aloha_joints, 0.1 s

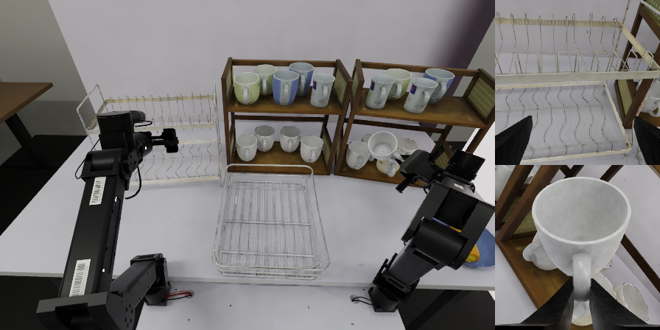R joints -41 69 42 0 -53 -64, 336 -413 175, 92 27 -27, 38 -67 63, 13. L joints 9 44 61 -38 11 0, 271 312 298, 93 -6 -35, -3 -100 8, 87. Camera -322 50 704, 76 2 -65, 2 -100 0
[0.150, 0.775, 1.058, -0.655, 0.198, -0.007, 0.99, -0.722, 1.210, 0.738, 0.000, -0.934, -1.121, 0.15]

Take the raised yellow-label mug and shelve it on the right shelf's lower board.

[0.152, 0.762, 1.052, -0.639, 0.156, 0.062, 1.00, -0.805, 1.271, 0.834, -0.078, -0.857, -0.865, 0.00]
